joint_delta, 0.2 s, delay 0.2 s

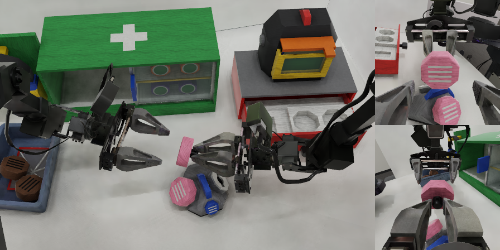R joints 22 28 51 -57 -70 22, 280 10 144, 22 95 -21, 94 -26 -21, 17. L joints -1 35 28 -75 89 144, 297 83 151, -27 -95 -14, -95 25 18, 69. Camera -104 59 826, 55 -4 -83, -7 -100 0

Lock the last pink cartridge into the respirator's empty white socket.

R507500502503495498483 L500500500500500500501
